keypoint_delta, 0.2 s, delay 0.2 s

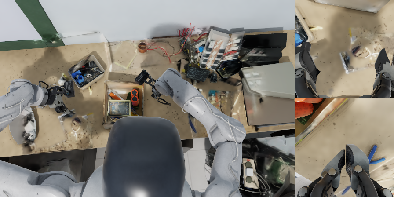R 54 1208 420, -18 97 14, 61 0 79, 0. L -342 1124 341, 56 82 11, 19 0 -98, 98. Camera 1306, 1 95 31, 100 -1 0

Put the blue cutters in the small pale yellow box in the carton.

R522512514498502490516502506 L500500500499500504501500496
